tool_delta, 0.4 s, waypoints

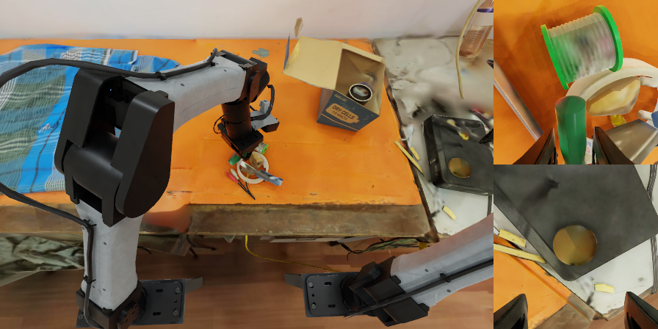R 552 418 233, 1 100 2, 73 1 -69, 65. L -1 533 276, 10 98 -15, 60 -17 -78, 27. Camera 567, 1 91 41, 100 -2 0

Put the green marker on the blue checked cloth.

R500500500500500500501 L499505477499501500473
